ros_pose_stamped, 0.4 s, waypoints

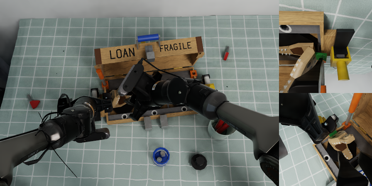R 304 45 93, 27 59 -76, 90 -43 -1, 28. L 304 173 57, 55 8 -83, -12 99 2, 94. Camera 3 0 849, 38 3 -93, 0 -100 -3
right_pose: {position: {x: 0.3037, y: 0.0452, z: 0.0930}, orientation: {x: -0.796, y: -0.498, z: -0.289, w: 0.187}}
right_gripper: {position: 0.0277}
left_pose: {position: {x: 0.3040, y: 0.1731, z: 0.0570}, orientation: {x: -0.056, y: 0.955, z: 0.026, w: 0.289}}
left_gripper: {position: 0.0939}

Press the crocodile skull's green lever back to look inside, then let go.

right_pose: {position: {x: 0.3037, y: 0.0452, z: 0.0929}, orientation: {x: -0.796, y: -0.498, z: -0.289, w: 0.186}}
right_gripper: {position: 0.0282}
left_pose: {position: {x: 0.3063, y: 0.1800, z: 0.0512}, orientation: {x: -0.067, y: 0.951, z: 0.020, w: 0.302}}
left_gripper: {position: 0.0945}
